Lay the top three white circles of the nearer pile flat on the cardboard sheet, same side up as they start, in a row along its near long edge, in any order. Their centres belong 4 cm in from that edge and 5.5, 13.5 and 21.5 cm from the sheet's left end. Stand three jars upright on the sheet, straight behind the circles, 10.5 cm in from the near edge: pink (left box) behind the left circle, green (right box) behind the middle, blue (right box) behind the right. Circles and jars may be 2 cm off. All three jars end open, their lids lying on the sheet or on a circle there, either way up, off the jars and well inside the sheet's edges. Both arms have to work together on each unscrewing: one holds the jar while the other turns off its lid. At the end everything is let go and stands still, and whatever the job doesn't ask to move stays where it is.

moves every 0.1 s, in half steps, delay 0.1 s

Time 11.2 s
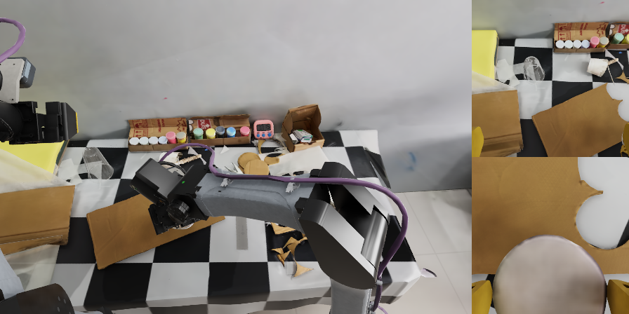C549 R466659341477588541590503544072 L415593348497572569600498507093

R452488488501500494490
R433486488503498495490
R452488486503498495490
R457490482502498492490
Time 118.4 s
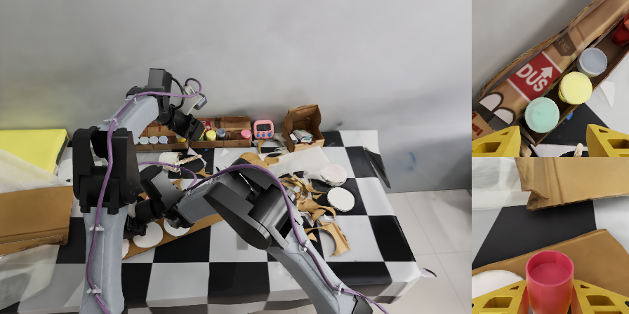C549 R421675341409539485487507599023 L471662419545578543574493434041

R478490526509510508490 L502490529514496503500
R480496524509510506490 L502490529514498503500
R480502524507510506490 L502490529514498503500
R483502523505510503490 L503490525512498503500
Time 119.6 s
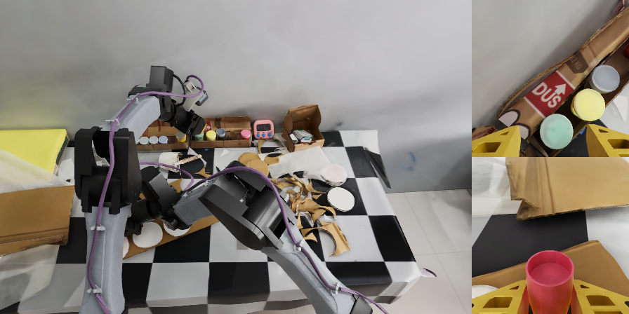C549 R417675343407536488488503599023 L471660423543576549575499434041

R501502506 L499506496
R501502504 L499506496
R502502502 L499506496
L499506496
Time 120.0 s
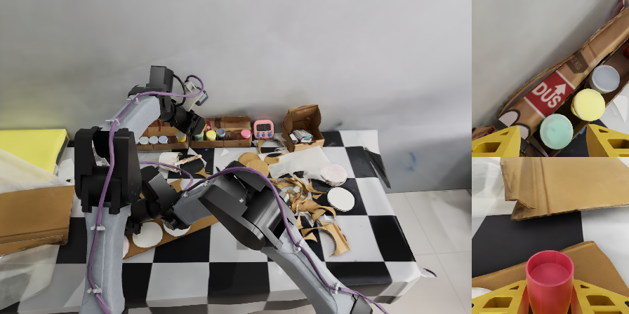C549 R417675344407536490490502599023 L471660423543576549575499434041

L499506496
L499506496
L499506496
L501504496
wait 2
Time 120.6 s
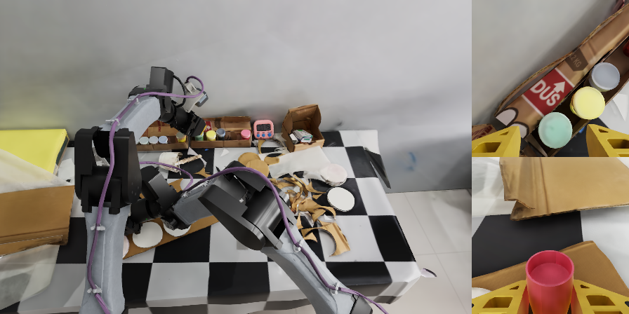C549 R417675344407536490490502599023 L471661423543576548575499434041

hold
R502502498500500500522
R502502498500500500522
R502502498500500500516
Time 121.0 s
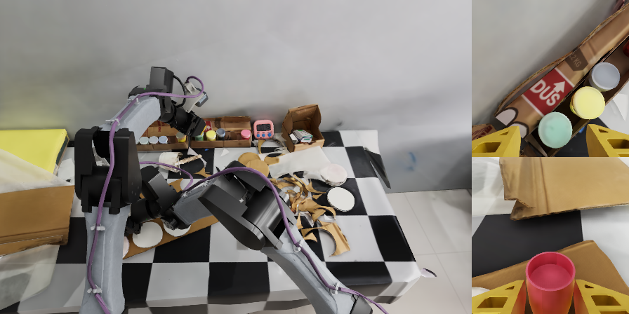C549 R417675344407536490490502599035 L471661423543576548575499434041

R500498500
hold
hold
R500492500 L504510501
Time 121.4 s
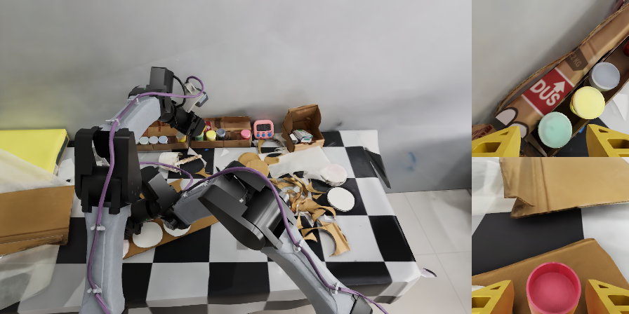C549 R417675344408537490490503599043 L471661423543576548576499434041

R500486500 L508520502
R505476503 L507528504
R513466507 L506528510
R527454506 L505522513
R538442506 L505514513
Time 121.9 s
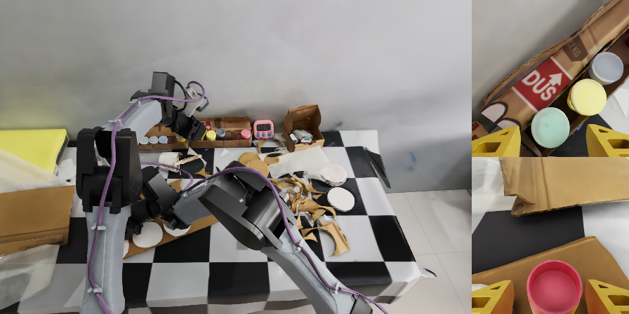C549 R418676343408538489490503599043 L471665421543578546576497435041

R539434508 L503506513506500499500
R533418509505500507500 L503502513506500499500
R526416504506498510500 L503500513506500499500
R525424497506496510500 L504502511506500499500
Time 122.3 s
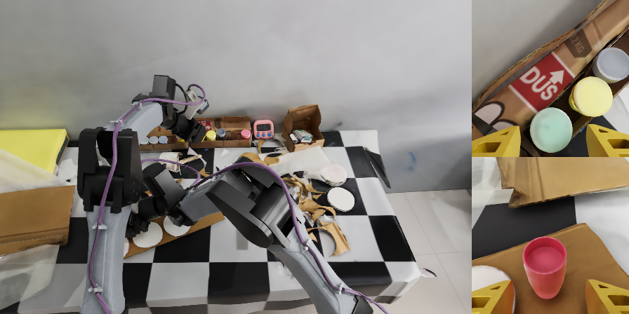C549 R423674345409540491493505600043 L471667422543578546576496435041

R522432494505494507500 L504502509506500499500
R521438496505494507500 L504502509
R521440496505494507500 L504498511506502499500
R522440494505494507500 L505494513508502500500
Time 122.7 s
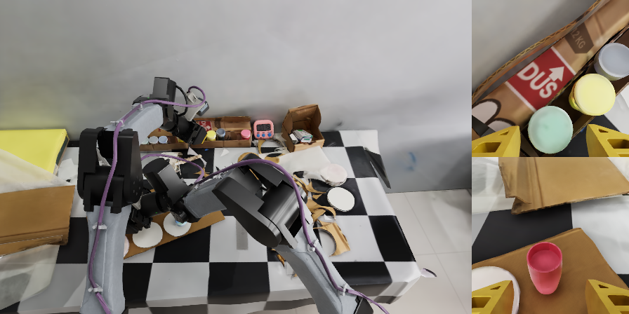C549 R425670346408539492494505600043 L471669421543578546576496435041

R516442493507494508500 L506498511508502500500
R512446492507492508500 L504502509506502499500
R510448492506492510500 L505502507
R508452491507492508500 L504498509506502501500
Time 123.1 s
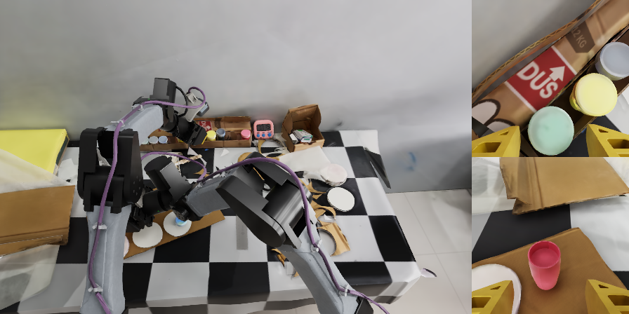C549 R426669346409540492494505600043 L471670421543578546576496435041

R510450494507494508500 L506496511506502499500
R510450494507494508500 L504496511506502499500
R507454495504494509500 L506496511506502499500
R502466498505496507500 L506496511506502499500
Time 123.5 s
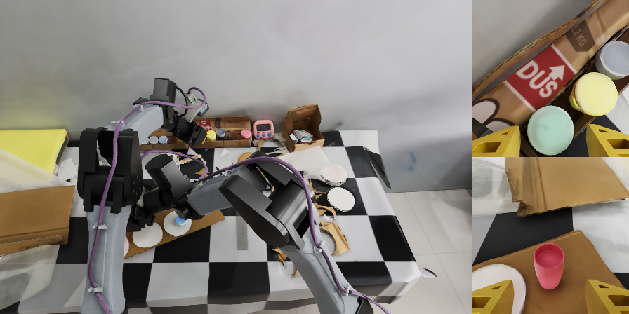C549 R427666345408538491492504600043 L471670421543578546576496435041

R500488498 L504496509506502499500
R500504498 L505494507
R500506498 L503494505
R498504498 L504496501
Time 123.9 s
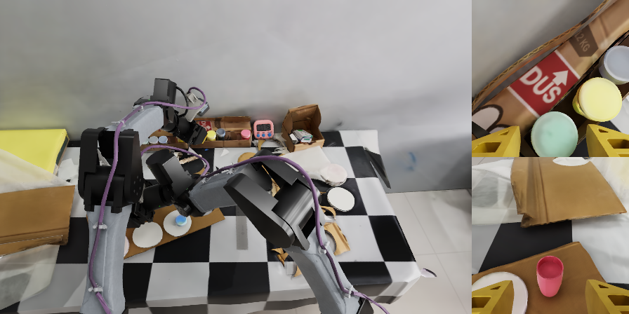C549 R427662345407536490490502599043 L472670423543577547576497435041

hold
hold
hold
hold
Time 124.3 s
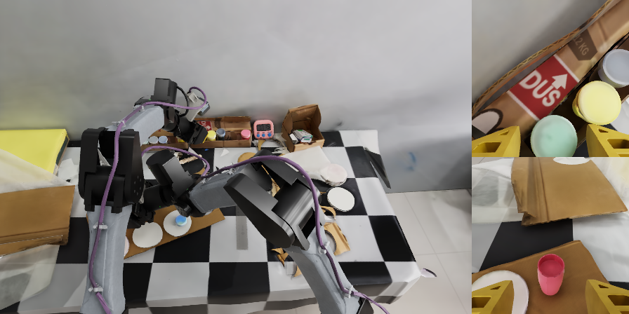C549 R427663345407537490490503599043 L472669423544576548576498435041

hold
L498498498500500500474
L498498498500500500474
L500498500500500500486
L500498498500500500487
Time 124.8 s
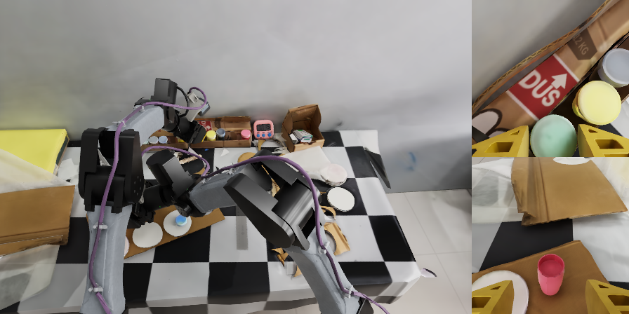C549 R427663345407536490490503599043 L472670423544576548575498434029

L500498498500500500487
hold
hold
hold
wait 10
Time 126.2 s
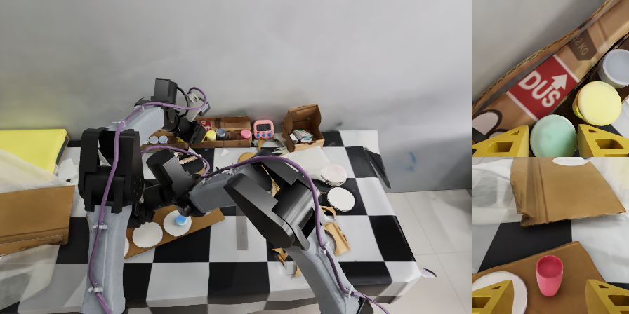C549 R427662345407536490490502600043 L472670423544576548575498434029

R518478504500496502500 L498488498
R535454508499494504500 L498476498
R546440506497490505500 L498470498
R570440509498486508500 L498452498
R583452506498480510500 L498434500
R595476498496476509500 L500418502
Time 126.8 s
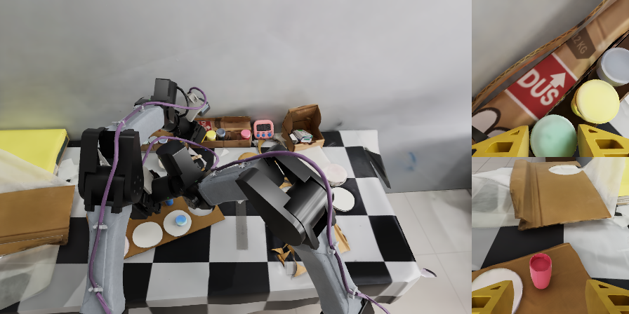C549 R433656349406533490490501599043 L472669422544577547575497434029

R572490491494476507500 L500420508
R570490487496474509500 L498406502508502500490
R575482485497472512500 L493396492506504499490
R589480484497470514500 L492372488508508500490
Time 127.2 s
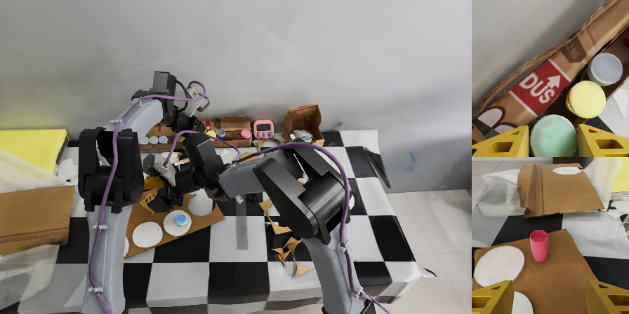C549 R445656352406530484484503599043 L472665421543579544575495434029

R574478489497476512500 L493376494513506499490
R574478487497476512500 L491396465513516497490
R578480482495472513500 L491422437509526496490
R586484480491470512500 L488438422507532495490
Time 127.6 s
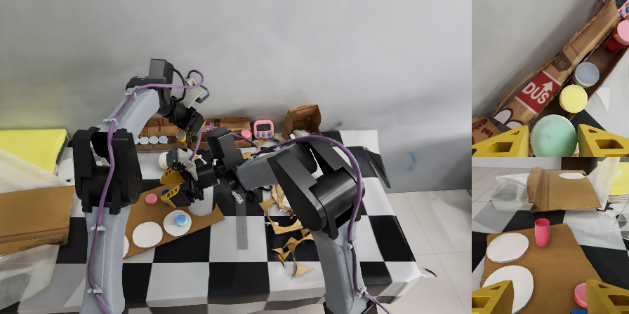C549 R456655355406524478477501597043 L472655418545579542572497430029

R589486484490472510500 L485448419509536496490
R585484484490474510500 L485456417509540496490
R569476482491474512500 L489460420510538494490
R544474477491478512500 L491460418510540494490
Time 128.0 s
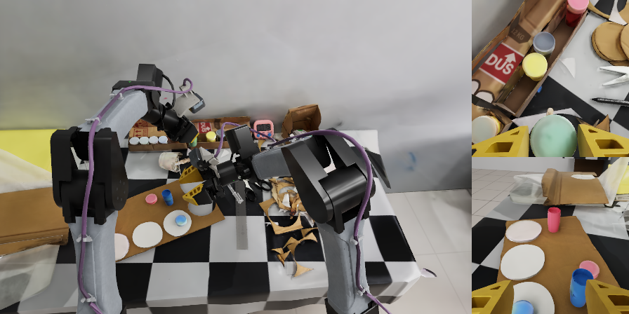C549 R469655357407521470469500595043 L470653404551579533559496420029

R526486473486484507500 L490460414510542494490
R515500468481488504500 L491460416510540494490
R510500473479492502500 L490462412508540493490
R508498481481492504500 L491464408508542493490
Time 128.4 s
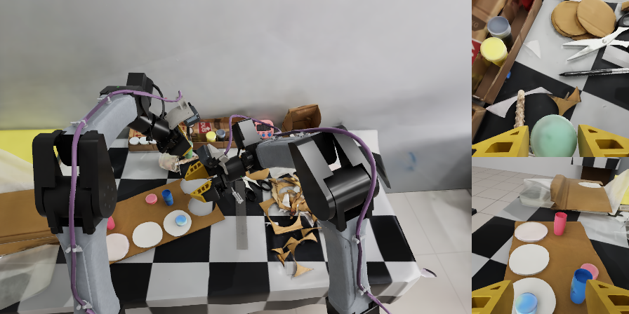C549 R472653356408520466465495593043 L469652392557578524543497410029

R506498483481494502500 L493466410506540493490
R505498487483494502500 L492468406504540491490
R504500491485498501500 L492470402502540490490
R503500495490498500500 L492470404502538492490
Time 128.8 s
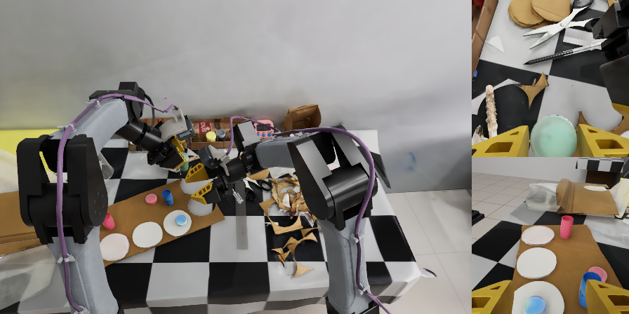C549 R473653354409516463462499593043 L467651379561578514525498403029

R503500497492500498500 L492470404502538492490
R502502498495500497500 L493470408502536492490
L494472415500532492490
L495472427498526491490
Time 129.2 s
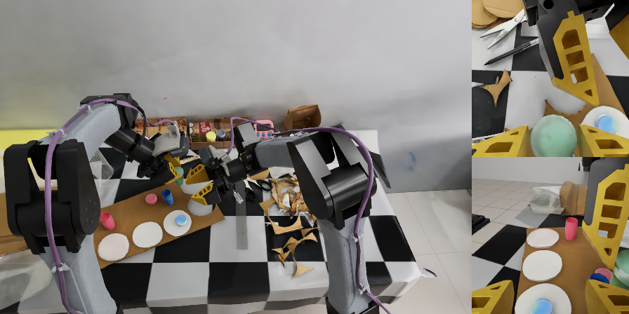C549 R473652353409515461461503592043 L466651367563578503506499400029

L497472438498520491490
L497472446496516491490
L498472451496512491490
L499472457495510493490
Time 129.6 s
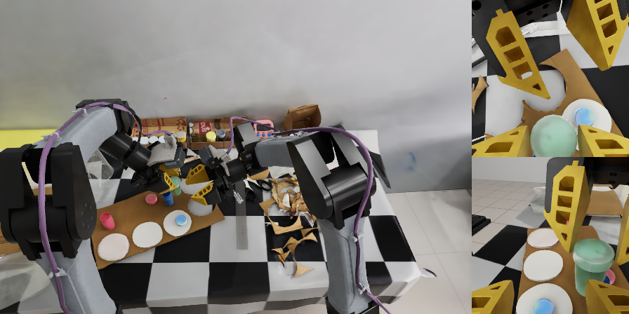C549 R473652353409515461461503592043 L465651360563578497495500400029

L499472459495508493490
L498472461493506492490
L496474460493506492490
L496476460493506494490
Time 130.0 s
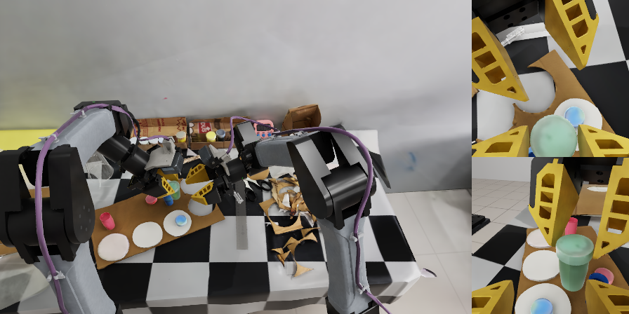C549 R473652353409515461461502592043 L465651356563577494489501401029

L497474467493504494490
L500474473493500494490
L498474479493498494490
L498476479493498496490
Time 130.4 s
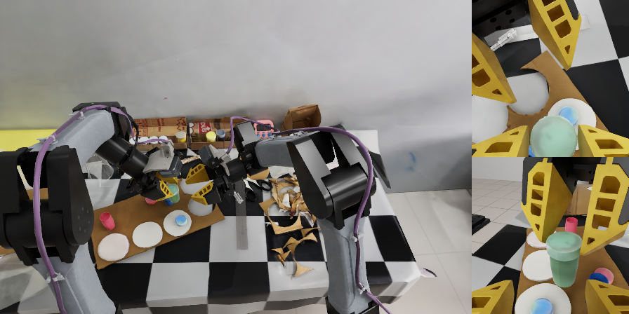C549 R473652353409515461461502592043 L465651354563577492486501401029

L498476481491498496490
L498476481491496496490
L499476484493496496490
L500478490497498495490
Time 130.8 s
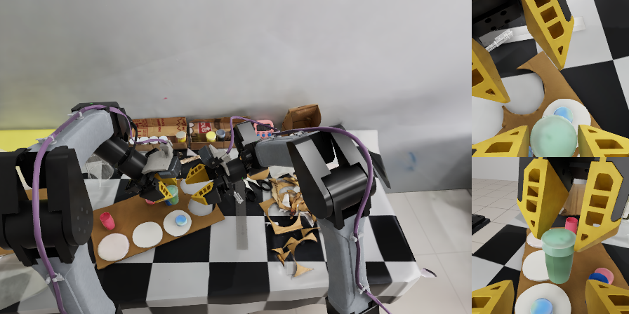C549 R473652353409515461461502592043 L465650353564577491486499401029

L503484495
L502490500
L503496505
L501498506
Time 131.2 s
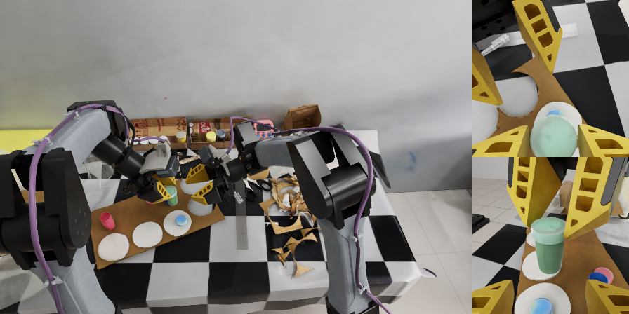C549 R473652354409515462461502592043 L465648351565575490487497401029

L501500506
L499502504
L499502504
L500504502
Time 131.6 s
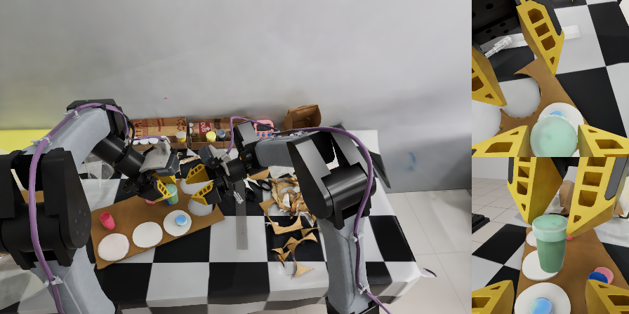C549 R473652354409515462461502592043 L465647352565575490487498401029

L500504502
L500504502
L500504502
L500504502
L500504502
hold
R481500492 L500504502
R468500487
R459502481 L500504502
R464500478
R465492480
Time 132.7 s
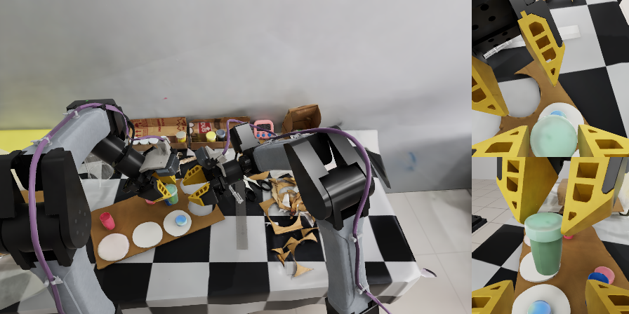C549 R470654353409516462462505592043 L465647352565575490487498401029

R470486485505500503500
R475488484505500503500
R477490483
R478490481
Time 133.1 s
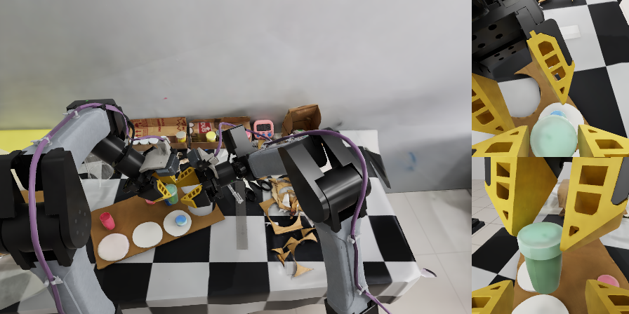C549 R467654352409516462462505592043 L465647352565575490487498401029

R479490483
R478492481
R481492482
R487496483
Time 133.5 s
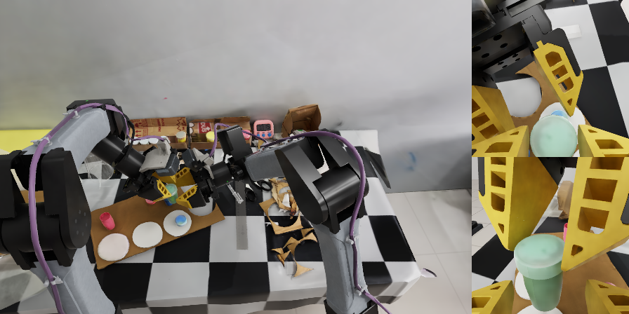C549 R464653352409516462462505592043 L465647352565575491487499401029

R491496486
R495496487
R495498485
R495498485
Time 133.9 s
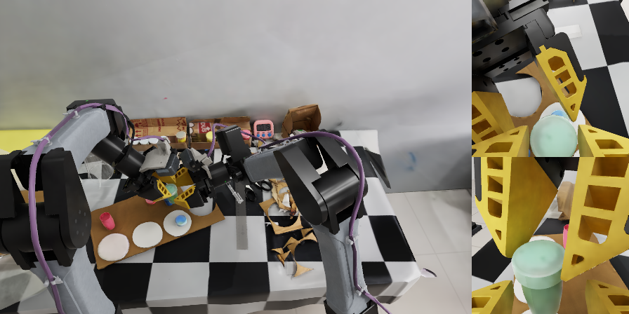C549 R463653351409516462462504592043 L465647352565575491487499401029

R495494487
R495488493
R498486500
R502486500
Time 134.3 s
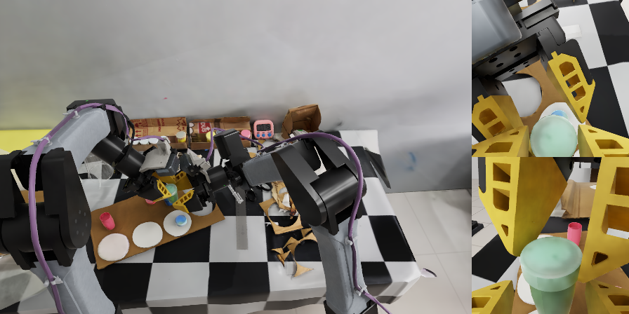C549 R462655349409516461462505592043 L465647352565575491487499401029

R502488500
R502490500
R502494500
hold
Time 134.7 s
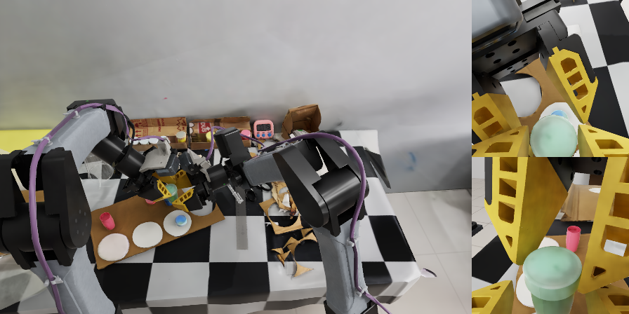C549 R462653349409516462462503592043 L465647352565575491487499401029

hold
hold
R502502500498500500466
R502500500498500500466
R500500500500500500482
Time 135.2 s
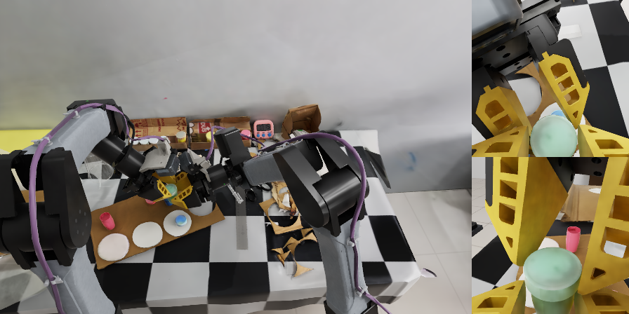C549 R462653350409516462462502592025 L465648352565575490487499401029

R500500498498498500487
R500500498498498500487
R500500498498500500487
L500500502500484502490
L500500502500468502490
L499498504500454502490
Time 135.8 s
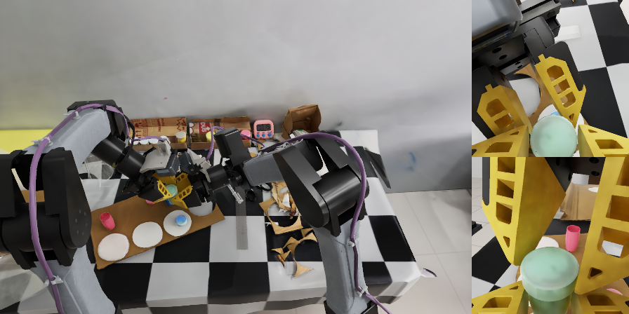C549 R463654349409516462462504593023 L465648351566574491489497401029

R497490503 L496490507503446503490
R497490505 L498490510503444505490
R497490505 L500488510501444504490
R497490505 L499488512502442502490
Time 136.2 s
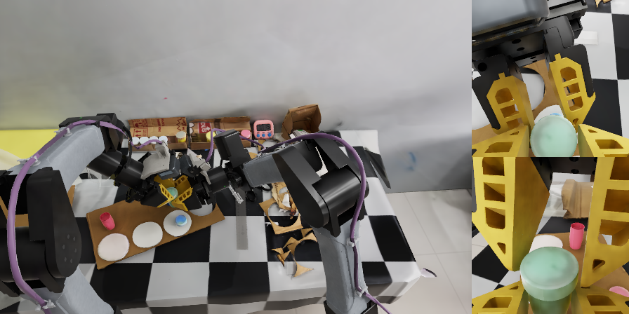C549 R463654348409516461462505592023 L465649351566574507513497401029

R497490505 L497490514501442504490
R497492505 L497490514503442505490
R497492505 L497490514501442506490
R497492505 L497490514501440504490
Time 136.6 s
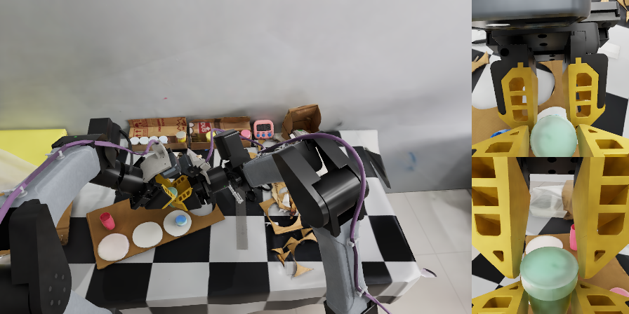C549 R462654348409516461461504592023 L464649351563574523538497408029

R497494505 L497490512501440504490
R497494505 L497492512501438504490
R497494505 L497492512502438502490
R497494503 L498492510502438502490
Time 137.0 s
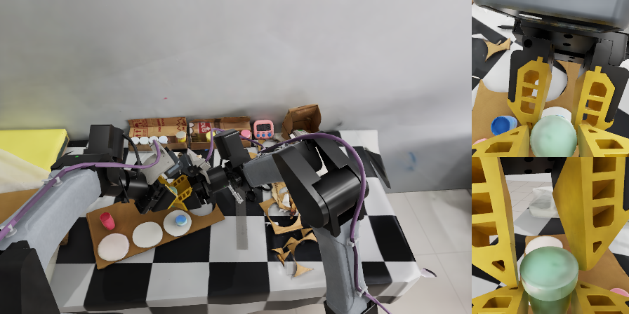C549 R462654348409516461462505592023 L464648352552576539561498421029

R499496504 L496494507500438500490
R499496504 L496494507500438500490
R499496504 L496494507500438498490
L497496505500438498490
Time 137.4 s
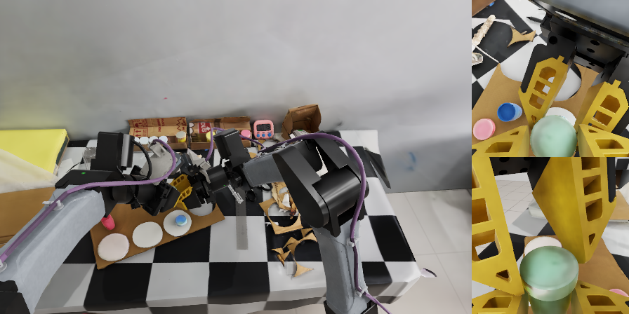C549 R462653349409516461462504592023 L463648352539577551580499440029

L495496503500436498490
L494500501500436498490
L494500499500436498490
L495500497501454496490
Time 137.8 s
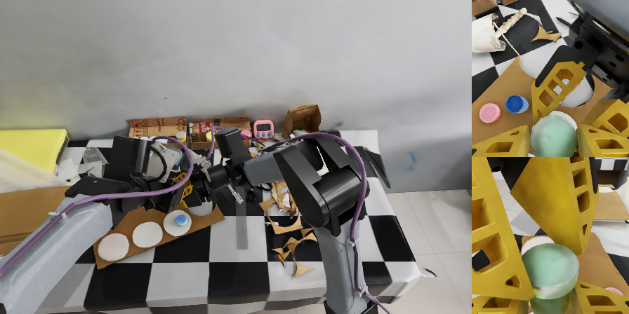C549 R463653350409516463463503593023 L463647353522577560593500464029

L495500495501470496490
R499500496 L495494495501484496490
R499500496 L497490493502490500490
R501500496 L497478493502492500490
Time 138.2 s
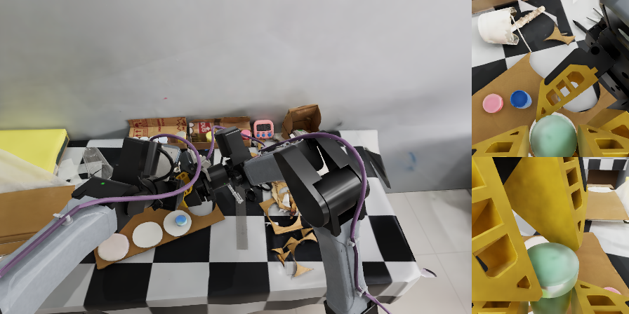C549 R463653350409516463463503593023 L463647353515576563597499478029

R501500496 L497470493502494502490
R501500494 L497464493
R501504496 L495462493
R502506498 L491462494504496501490
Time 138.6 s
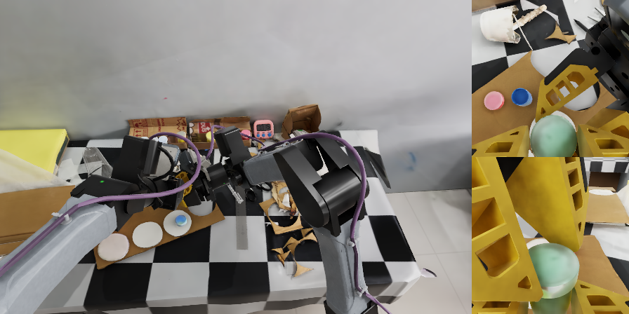C549 R462652350409515461461502592023 L463646353515577561598499479029

R504508501 L489458496506494501490
R503510503 L486456497508494500490
R502510502 L486454497508496500490
R502510502 L488456497510496500490
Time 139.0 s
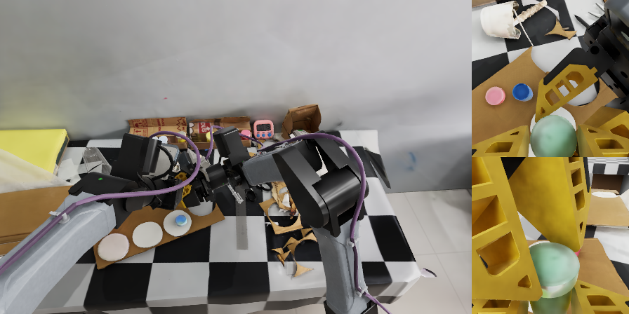C549 R462652349409514460460502592023 L462646352514579560598499479029

R503510503 L490456500510496500490
R503510505 L492456500512496501490
R503510505 L492458500512496501490
R503510503 L492458500512496501490
R503510503 L492458500512496501490
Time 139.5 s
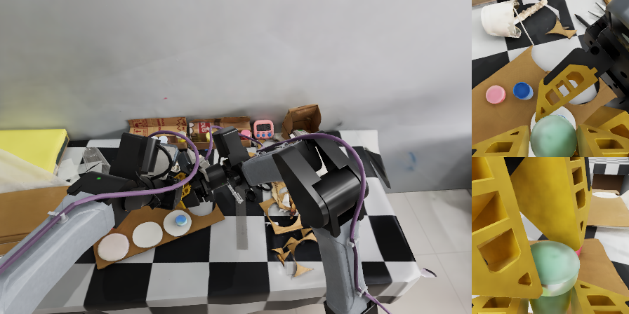C549 R462652348409514460460502592023 L462645351514579560598498479029

R503510503 L492462500510496502490
R505506497 L492472507508496502490
R504504491496496501490 L497482514508496502490
R503504488496494501490 L497492514506498501490
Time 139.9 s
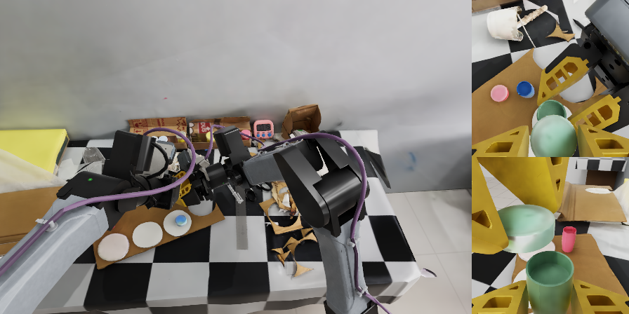C549 R462653350408517464463501593023 L461641350514578561598498479029

R503504488496494501490 L497494512
R503502488496496501490 L499494512
R502502490496496501490 L500494510
R502502490496496501490 L502494511
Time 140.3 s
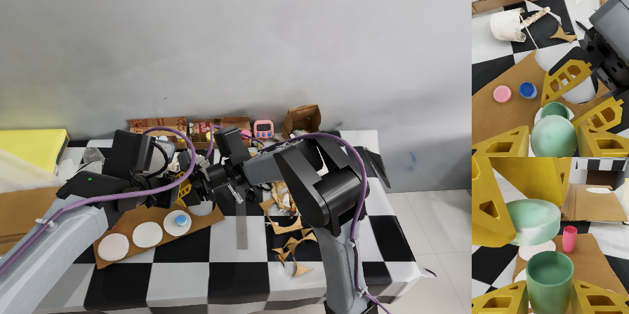C549 R462653350408517463463502593023 L461641350513578562598499480029

R499498496 L502496511
R498498498 L502496511
L501498506
L501500504
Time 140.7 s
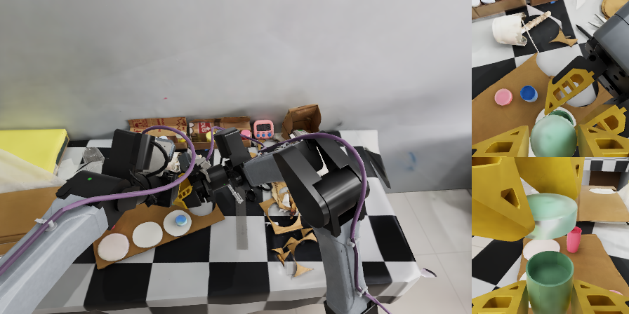C549 R462653349409515462462503592023 L461640351513576563598499480029

hold
hold
hold
hold
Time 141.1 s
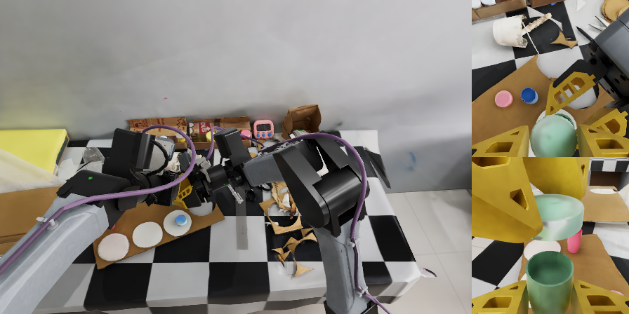C549 R462653349409515461462503592023 L461640351513576563598499480029

hold
L475502484
L449502471
L437504460
L440522444497504497490
L447550433490510498490
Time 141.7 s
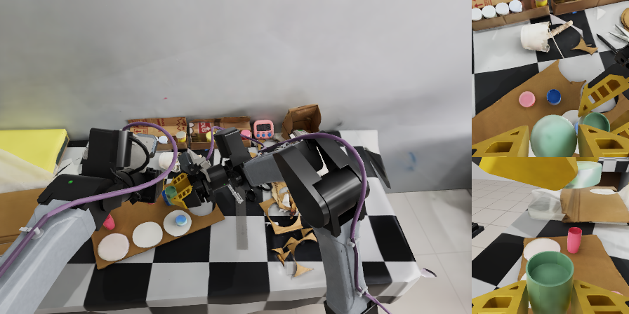C549 R462653349409515462462503592023 L451636352508573568599502486029

L448570427484510497490
R494502499500510498490 L452574428485512495490
R489502496501520496490 L457570432487514493490
R487504495501532494490 L463568435489516494490
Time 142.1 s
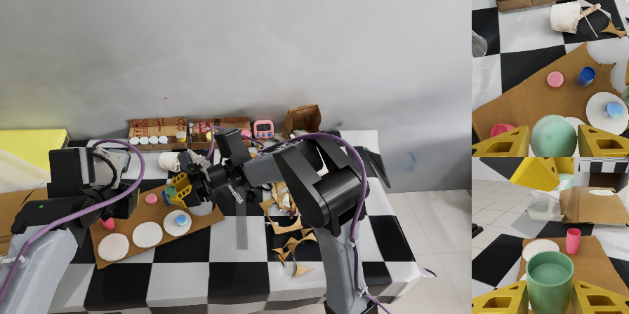C549 R462653349408515463463503593023 L437642345505574568599503490029

R486496497503526497490 L491554449490518492490
R481476502508530500490 L496558450492520490490
R480468508512534501490 L493562449494518490490
R483472504511540498490 L475574444492514488490
